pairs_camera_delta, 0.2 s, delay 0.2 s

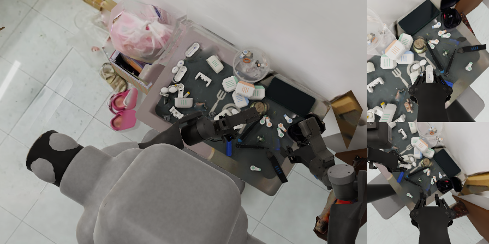R 341 76 1133, -17 -28 94, 92 -39 5, 28. L 173 15 1244, 51 -5 86, 32 94 -14, 22. Camera 1268, 0 -15 -99

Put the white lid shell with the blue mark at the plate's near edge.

R: position x=+0 y=+0 z=+0 rotation rx=-0.1 ry=+0.0 rz=-0.1 grip=-1 | L: position x=+1 y=+0 z=+6 rotation rx=+0.0 ry=+0.0 rz=-0.1 grip=-11
